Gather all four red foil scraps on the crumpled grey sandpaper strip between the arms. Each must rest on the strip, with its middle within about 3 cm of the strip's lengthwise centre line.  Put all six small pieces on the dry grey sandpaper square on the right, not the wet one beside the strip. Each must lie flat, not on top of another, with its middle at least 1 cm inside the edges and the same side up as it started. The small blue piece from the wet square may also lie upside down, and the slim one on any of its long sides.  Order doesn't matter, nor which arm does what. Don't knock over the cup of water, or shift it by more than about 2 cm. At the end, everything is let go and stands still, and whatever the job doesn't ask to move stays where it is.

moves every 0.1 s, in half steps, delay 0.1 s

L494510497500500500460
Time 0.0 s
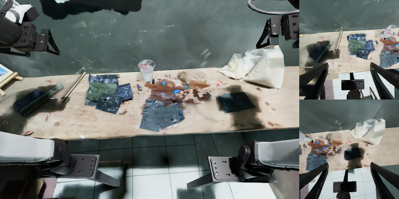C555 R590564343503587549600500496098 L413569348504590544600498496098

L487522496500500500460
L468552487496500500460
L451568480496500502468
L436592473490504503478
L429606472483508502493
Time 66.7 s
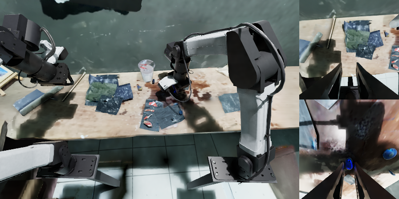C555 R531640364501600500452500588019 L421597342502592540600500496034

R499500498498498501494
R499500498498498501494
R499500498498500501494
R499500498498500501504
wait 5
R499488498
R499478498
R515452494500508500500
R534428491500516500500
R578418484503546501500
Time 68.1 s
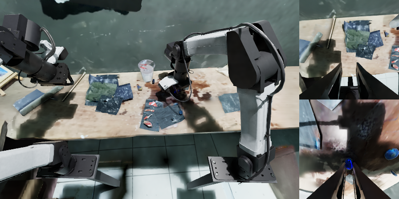C555 R533640363502600496453504588019 L421597342502592540600500496034

R613406479508574503500
R642416469510594502500
R652436459507602501500
R649464456504604500500
R646478455504604500500
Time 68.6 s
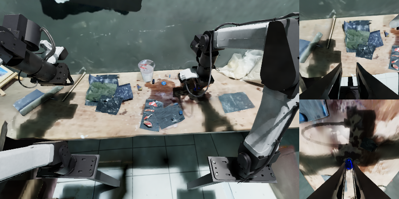C555 R560631357501600495504505600019 L421597342501592540600500496034

R630486464509596500500
R616492475512588498500
R586502491517564498500
R566510501519544497500
R540512511519524497500
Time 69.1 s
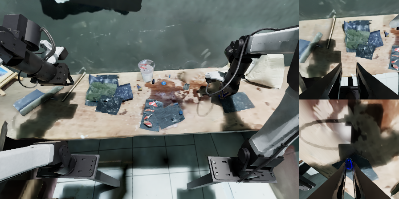C555 R583635348499600490553509585019 L421597342501592540600500496034

R524510519519512497500
R512506523519506497500
R507508521517504498500
R507506517514504497500
R507504517512504498500
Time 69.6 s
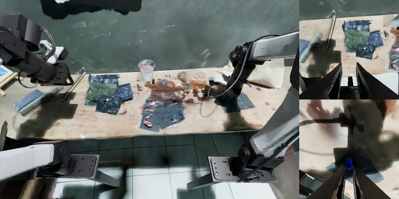C555 R586639348499600494556505583019 L421597342501592540600500496034

R506500515512504498500
R506498512511504499500
R506496511508504498500
R506494511508504498500
R504494512508504498500
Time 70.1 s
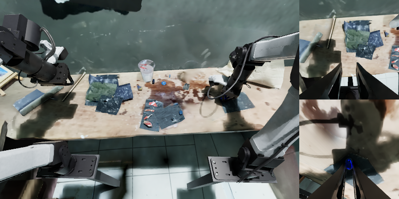C555 R586639349499600496556504583019 L421597342501592540600500496034

R506494511508504498500
R505494509508504498500
R504494507506504499500
R502494504
R502492504
R502492504
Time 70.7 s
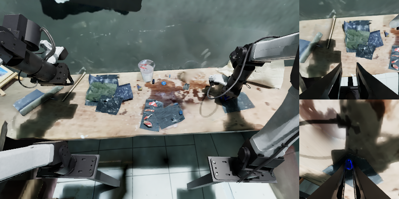C555 R586640350500600497557502582019 L421597342501592540600500496034

R502492504
R502494504
R501494502
hold
hold
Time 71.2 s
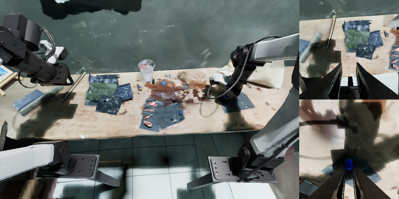C555 R586639350500600499558501582019 L421597342501592540600500496034

hold
hold
hold
R499500498500498500525
R499500498500498500525
R499500498500498500516
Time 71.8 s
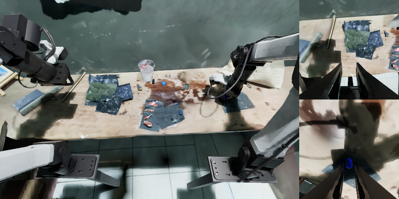C555 R587639350500600499558500582042 L421597342501592540600500496034

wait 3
R500488500
R500476500
R480452508502504499500
R460432514503508501500
R417430535513524504500
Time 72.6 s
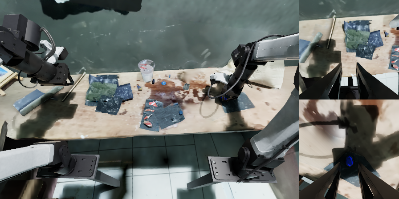C555 R585635351500600501558499581042 L421597342501592540600500496034

R378438548522540507500
R352462553527554513500
R344476564532566517500
R343482580541572522500
R342482594545576526500
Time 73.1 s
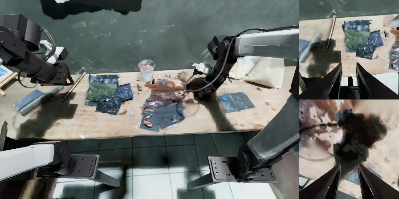C555 R558629356497599514575493566042 L421597342501592540600500496034

R343486600546576528500
R344490607545578530500
R356500605541572531500
R367502599538566530500
R392504588533550524500
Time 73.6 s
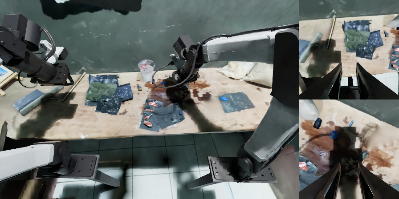C555 R529629367492593536594495534042 L421597342501592540600500496034

R408504580527538517500
R435508566520526512500
R455512555515518508500
R472514542513512504500
R477512534513510502500
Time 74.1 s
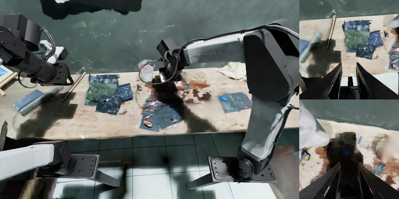C555 R519631374491590543598500520042 L421597342501592540600500496034

R478508532512506501500
R479508529510506502500
R480508526509504500500
R480506526509504500500
R480506526509504500500
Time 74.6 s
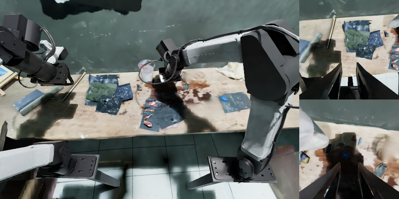C555 R518631375492589545598500518042 L421597342501592540600500496034

R483504523507502501500
R488498515505502502500
R495494512
R498496505
hold
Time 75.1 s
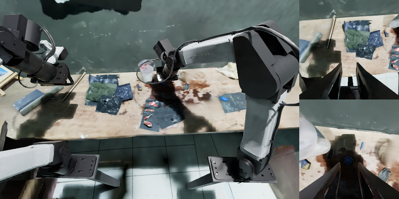C555 R516631378492587548599500517042 L421597342501592540600500496034

R501504497
R501504497
R501504497
R501504497
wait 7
R496512502
R491524509
R491534509
R489532510
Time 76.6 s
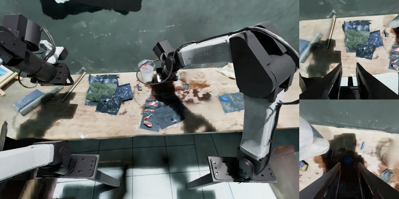C555 R516636378493589546599498517042 L421597342501592540600500496034

R489514510
R491502509506498503500
R494500505
R495500503
hold
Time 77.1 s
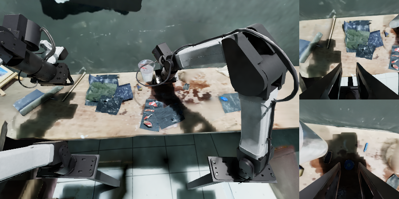C555 R515637380492588548599499517042 L421597342501592540600500496034

R498504496
R500504496
R502504495
R504510495
R503514496
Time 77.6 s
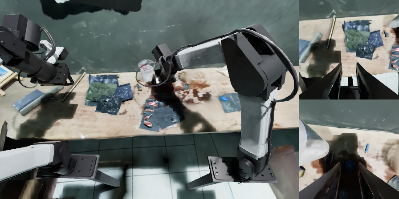C555 R514638380492587548598500517042 L421597342501592540600500496034

R502516499
R502518499
R502516499
R503514496
R504510498
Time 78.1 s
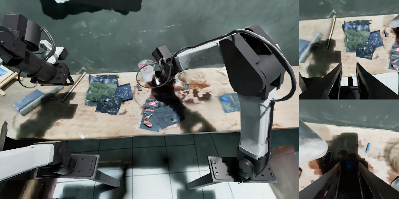C555 R514639380491587549598500517042 L421597342501592540600500496034

R504508498
R504508498
R504508498
R503508496
R504506498
hold
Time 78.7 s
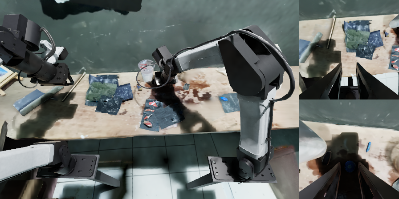C555 R515640380492587548598500517042 L421597342501592540600500496034

hold
hold
R500500500500500500476
R500500500500502500476
R500500500500502500486
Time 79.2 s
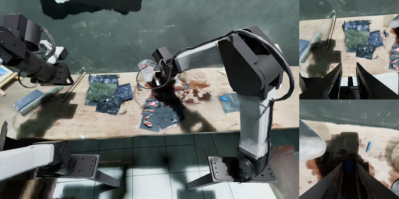C555 R515640380492587548598499518025 L421597342501592540600500496034

R500500500500502500493
R500500500500502500493
R500500500500502500493
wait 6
R501486497500500500505
R502474495
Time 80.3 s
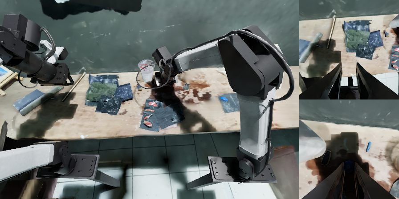C555 R515640380492587548598499517025 L421597342501592540600500496034

R523448479498502501500
R547424464497504499500
R594414437498514501500
R629412423501522502500
R660434418501528502500
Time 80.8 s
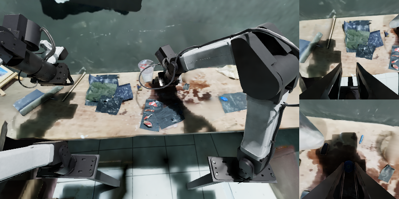C555 R524634371495588547599499514025 L421597342501592540600500496034

R669456421501532502500
R666472420501530502500
R661476420503530501500
R656476423505528502500
R652478423505524502500
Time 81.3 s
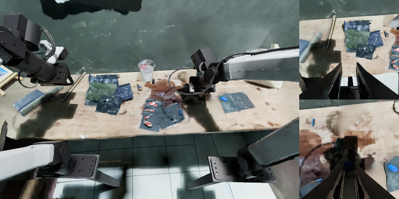C555 R559630355507588546599498489025 L421597342501592540600500496034

R639488425505520502500
R626498425504514503500
R595514437502504504500
R572522451502496504500
R536526474505488504500
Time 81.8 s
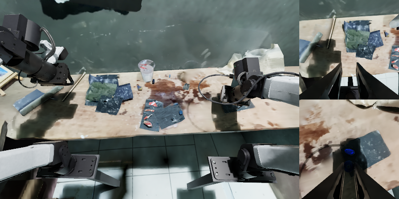C555 R586633340516589543595497470025 L421597342501592540600500496034

R515520494509486504500
R501510511513486502500
R498508517514488502500
R495506516513490502500
R496504513511492503500
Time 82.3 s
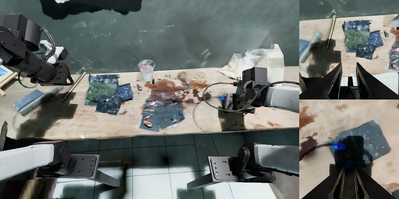C555 R589639338515589543596497474025 L421597342501592540600500496034

R496494513511494503500
R498492513511494503500
R497492508508496503500
R497492506506496503500
R497492506506496503500
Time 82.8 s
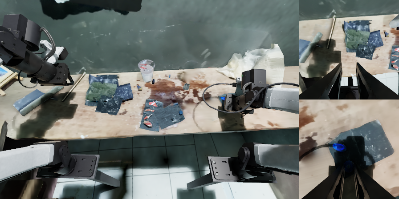C555 R589639339514588545597497474025 L421597342501592540600500496034

R497492506506496503500
R497492504505496502500
R497492504
R500492504
R500494504
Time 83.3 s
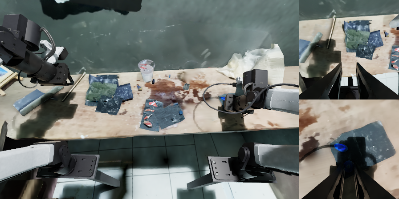C555 R588638339512588547597499476025 L421597342501592540600500496034

hold
hold
hold
R500498500500500500514
R500498500500500500510
R500500500500500500506
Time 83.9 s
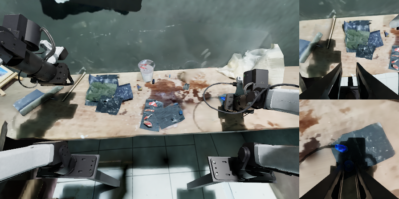C555 R588638339512587547597500476036 L421597342501592540600500496034

hold
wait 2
R500488500
R500474500
R479452516
R459434533500500500500
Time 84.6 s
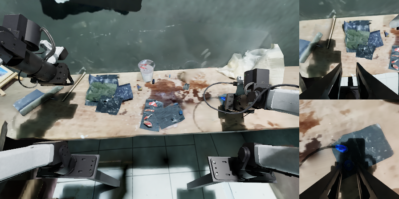C555 R588636340512587548597500476036 L421597342501592540600500496034

R419438565504498500500
R397454579504500498500
R383484586501504497500
R384500593503508496500
R386500601509510495500
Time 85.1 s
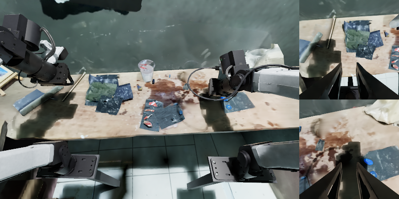C555 R564628356505585552599501488036 L421597342501592540600500496034

R385494612515510494500
R381488621519510497500
R377488623521508496500
R386494614519508497500
R394502603516508496500
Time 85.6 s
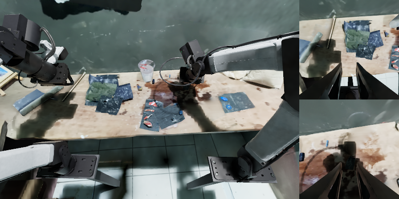C555 R538627377505581558600501491036 L421597342501592540600500496034

R417510584511508494500
R434518568508508494500
R461526543503508494500
R479532525500508491500
R494532510498508492500
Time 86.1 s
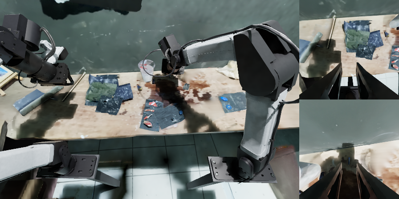C555 R524628391504577563600502491036 L421597342501592540600500496034

R497528506498508492500
R497522504499506494500
R497518504499506494500
R497516504499506494500
R497516504499506494500
R497516504499506494500
R498518501499504494500
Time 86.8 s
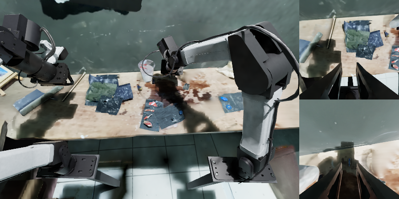C555 R524630392506577563599501489036 L421597342501592540600500496034

R499518498497504495500
R501512497
R502504499
hold
hold
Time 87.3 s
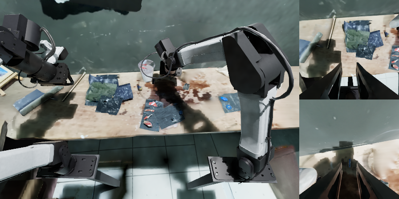C555 R524632392509577563599499487036 L421597342501592540600500496034

hold
hold
R501510506500500500490
R502522512500502500490
R502532512500504500494
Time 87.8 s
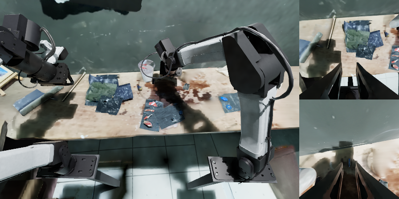C555 R524633392509578562599498487026 L421597342501592540600500496034

R504536512
R502520512504504503500
R501504515507504505500
R501496515507502505500
R500496513507502505500
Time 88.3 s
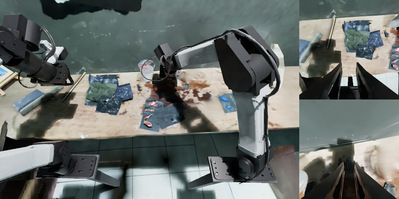C555 R524638392511579560599497486026 L421597342501592540600500496034

R502496512506502503500
R502496512506502503500
R502498508
R502500504
R503510501
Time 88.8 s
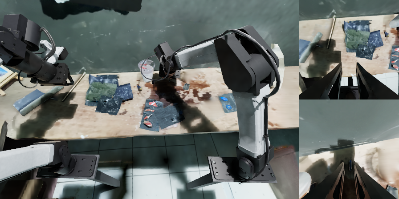C555 R523637393509577563599499486026 L421597342501592540600500496034

R505518497
R506524495
R507530492
R509528491
R509524491
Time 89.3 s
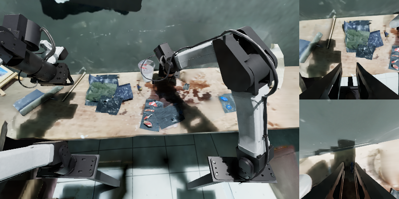C555 R523638394509577564599500486026 L421597342501592540600500496034

R507518492
R507514492
R507514492
R509516491
R507514492
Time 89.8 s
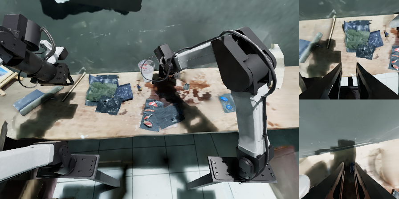C555 R523639394509577563599500486026 L421597342501592540600500496034

R506512495
R504504498
hold
hold
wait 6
R502500499499500498480
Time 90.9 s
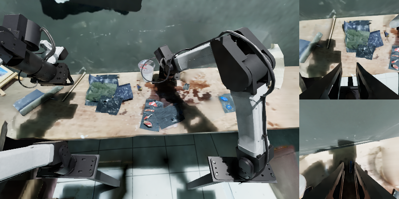C555 R524640393510577563599499486026 L421597342501592540600500496034

R504500498499500498480
R502500499499500498491
R501500497
R498500496
hold
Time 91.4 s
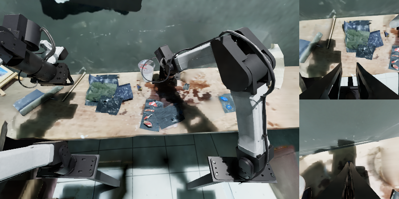C555 R524640393511577563599499485005 L421597342501592540600500496034

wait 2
R498494496
R497486495
R497480495
R498476492
R497474495
R497476495
R498476496
R497476495
R498476496
R497476495
R496476497
R494476501
R490478507505500506500
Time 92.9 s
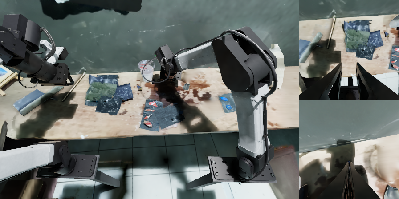C555 R526640391513579560599495485005 L421597342501592540600500496034

R489478510505500506500
R488482511506500508500
R489486510505498506500
R489490510505498504500
R489492508505498504500
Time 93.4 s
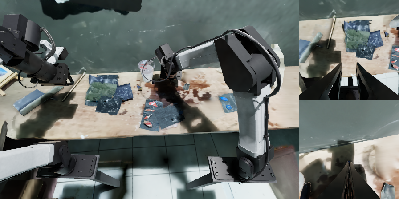C555 R526638391512579561599496485005 L421597342501592540600500496034

R491494509505498504500
R491494509
R493494508
R496496505
R497496504
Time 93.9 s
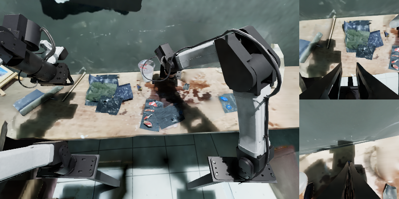C555 R525638392510578562599499485005 L421597342501592540600500496034

hold
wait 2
R500486496500500500496
R501474493
R527458474499504498500
R556452455496506497505
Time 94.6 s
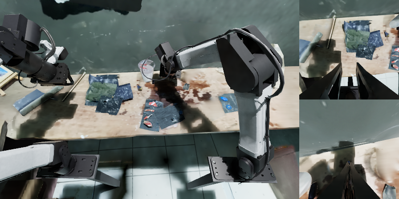C555 R524633393509576564599501485004 L421597342501592540600500496034

R604468427491518496500
R646496403484528495500
R679528397478540493500
R687540395478544493500
R681542396481546494500
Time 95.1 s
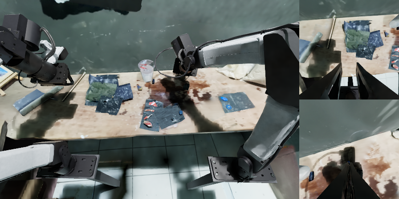C555 R546623380516576563596504471004 L421597342501592540600500496034

R678538396485544492500
R676534397487546493500
R676534397489546492500
R662540404491542491500
R649544409491536491500
